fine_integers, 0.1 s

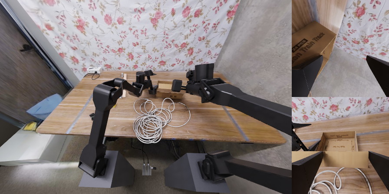R 374 -187 195, 83 5 -56, -2 -99 -13, 86. L 549 -37 112, 71 -68 -17, 43 23 87, 85. Camera -48 24 543, 69 3 -72, 3 -100 -1
37419,-18731,19476,-26837,1269,-14148,8600,54908,-3747,11165,13959,10512,2345,8474

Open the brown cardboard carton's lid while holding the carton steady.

36937,-19090,18621,-27008,1336,-14129,8600,54851,-3540,10193,14075,10748,2323,8584
